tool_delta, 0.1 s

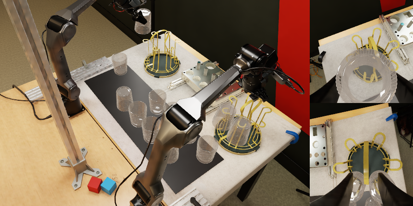R 349 704 692, 31 92 26, 47 9 -88, 37. L -58 675 1170, 61 77 20, 29 2 -96, 71. Camera 969, 0 74 68, 100 0 0

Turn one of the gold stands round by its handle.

R497500530500501500499 L474504533509500491459
